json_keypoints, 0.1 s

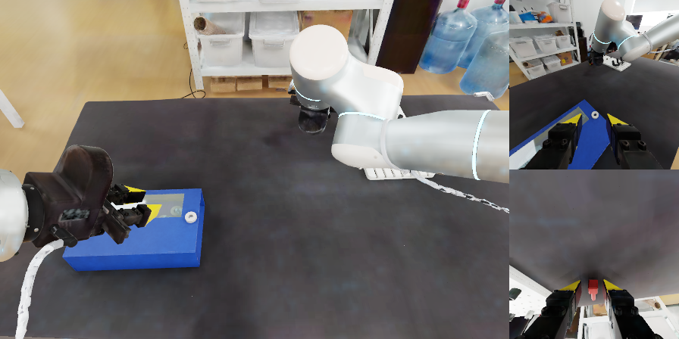R 897 -140 17, 56 -18 -81, 30 95 0, 32. L 479 209 174, 55 -51 -67, -68 -73 0, 36. Camera 173 35 595, 67 0 -75, -1 -100 -1
{"right": {"points": [830.0, -119.2, 114.4, 889.0, -165.3, 17.1, 904.9, -115.5, 17.2]}, "left": {"points": [413.3, 269.7, 253.7, 459.7, 188.5, 173.5, 497.7, 229.3, 173.6]}}

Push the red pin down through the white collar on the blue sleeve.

{"right": {"points": [829.9, -118.5, 111.3, 893.9, -149.2, 14.0, 900.0, -130.1, 14.1]}, "left": {"points": [413.1, 269.6, 253.7, 459.4, 188.3, 173.5, 497.6, 229.2, 173.6]}}
